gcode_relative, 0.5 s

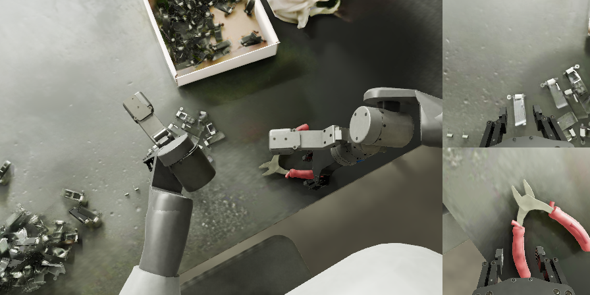R 273 -233 39, 12 22 -97, 87 -49 0, 47. L 460 26 32, 49 8 -87, 17 -98 0, 38. Camera 145 41 885, 29 -15 -95, -46 -89 0

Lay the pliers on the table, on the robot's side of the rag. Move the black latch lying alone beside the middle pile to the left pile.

T1 G91 G1 X0.1 Y-0.2 Z-10.4 A0.0 B0.0 C0.0 S46.4
T2 G91 G1 X0.0 Y0.3 Z-8.6 A0.0 B0.0 C0.0 S37.8
